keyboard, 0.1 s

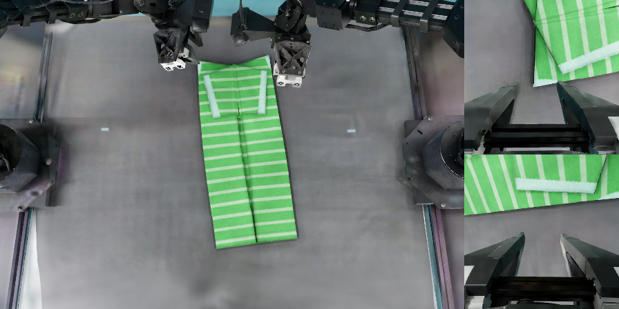R 109 812 411, -4 98 -22, 8 22 97, 37. L -81 841 485, 48 88 -6, -12 0 -99, 38. Camera 902, 0 96 28, 100 0 0

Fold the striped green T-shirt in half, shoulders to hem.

R> a6 f5 w19 i2 q5 j6 L> d2 f1
